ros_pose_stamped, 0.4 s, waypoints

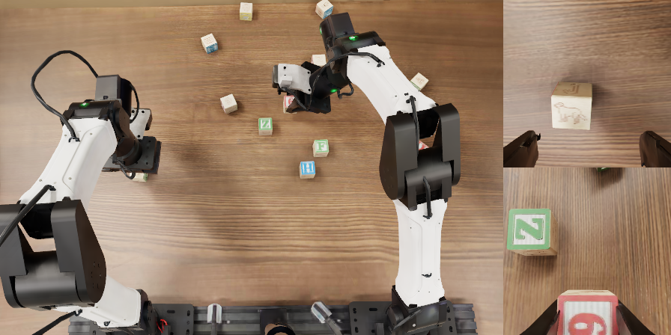R 459 -54 49, 1 56 -83, 100 0 0, 29. L 311 269 71, 6 2 -100, -6 -100 -2, 59. Camera 25 27 895, 32 1 -95, -1 -100 -1
right_pose: {position: {x: 0.4588, y: -0.0538, z: 0.0488}, orientation: {x: -0.677, y: -0.676, z: -0.207, w: 0.204}}
right_gripper: {position: 0.0291}
left_pose: {position: {x: 0.3113, y: 0.2693, z: 0.0714}, orientation: {x: -0.999, y: 0.028, z: -0.029, w: 0.009}}
left_gripper: {position: 0.0590}

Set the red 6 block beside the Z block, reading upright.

right_pose: {position: {x: 0.4465, y: -0.0519, z: 0.0268}, orientation: {x: -0.669, y: -0.681, z: -0.200, w: 0.220}}
right_gripper: {position: 0.0000}
left_pose: {position: {x: 0.3139, y: 0.2824, z: 0.0774}, orientation: {x: -0.999, y: 0.041, z: -0.006, w: 0.003}}
left_gripper: {position: 0.0601}
